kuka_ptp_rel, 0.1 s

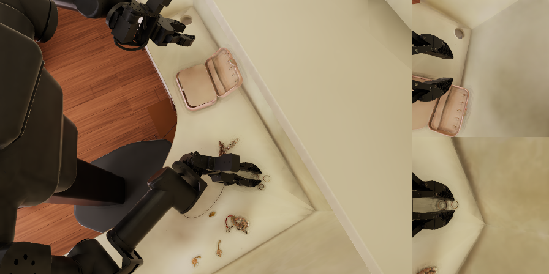R joints -8 -11 41 -97 -36 18 -59, 501 -78 26, 84 -19 -50, -22 -97 0, 22. L joints 44 46 25 -149 92 27 73, 322 393 164, 60 37 -70, 53 -85 0, 44. Camera 323 -175 876, 3 28 -96, 99 -11 0

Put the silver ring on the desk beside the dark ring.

R: PTP_REL {A1 -0.84, A2 -0.82, A3 1.16, A4 0.38, A5 -1.00, A6 -0.77, A7 -0.59}
R: GRIP(34.9)
